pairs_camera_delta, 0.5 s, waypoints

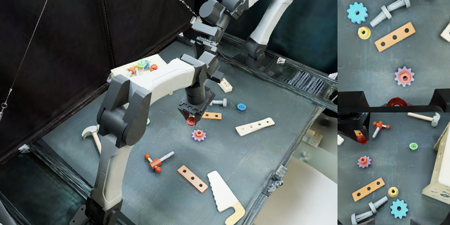R 135 -172 1094, -42 90 14, -80 -43 42, 58. L 75 25 962, 15 43 89, 83 43 -35, 30. Camera 833, 0 -67 -74

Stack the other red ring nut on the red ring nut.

R: position x=+6 y=-11 z=-10 rotation rx=-0.3 ry=-2.7 rz=-1.1 grip=+1 | L: position x=+27 y=+20 z=+22 rotation rx=-1.0 ry=+4.6 rz=+3.8 grip=-30
